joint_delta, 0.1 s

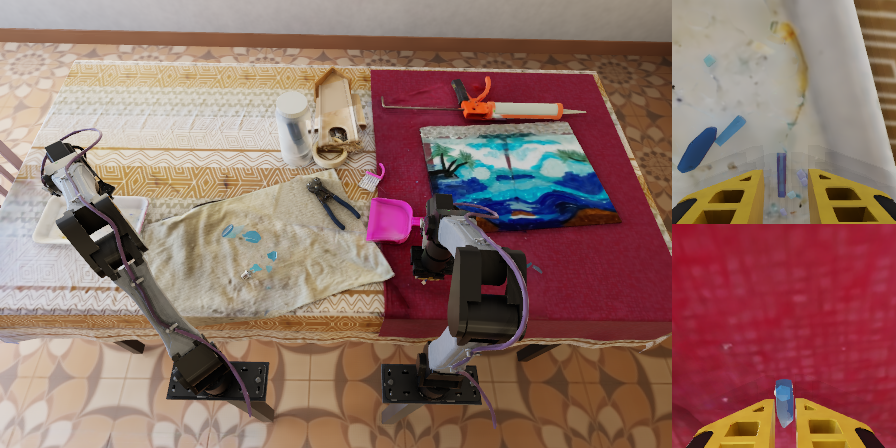R joints -3 92 50 -48 0 1, 248 -242 30, -1 0 -100, -7 -100 0, 6. L joints 40 145 126 -54 -7 -31, 412 605 30, 15 29 -95, 95 -32 5, 18. Camera -148 -16 955, 50 0 -87, 1 -100 1

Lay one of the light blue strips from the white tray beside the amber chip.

R504539517524500509494 L500513486509500511499
